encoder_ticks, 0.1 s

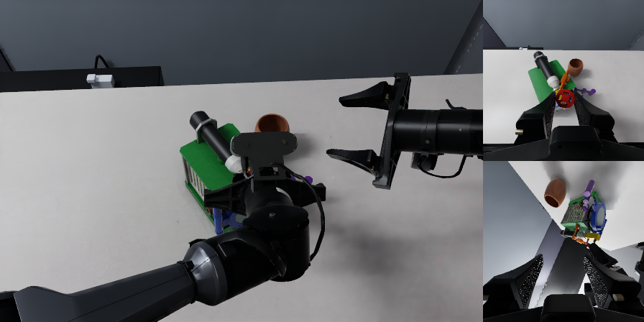R joints -2 94 -61 76 61 46, 382 -161 248, 47 78 -41, -87 32 -38, 76. L joints -72 111 -86 56 59 -89, 341 -32 189, 78 4 -62, 2 -100 -4, 32. Camera -8 16 719, 59 -4 -81, -6 -100 0
2028,3117,1349,2914,2747,2577,76,1234,3313,1073,2686,2715,1038,32

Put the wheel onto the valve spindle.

2028,3117,1349,2914,2747,2577,76,1233,3302,1108,2717,2684,1004,0
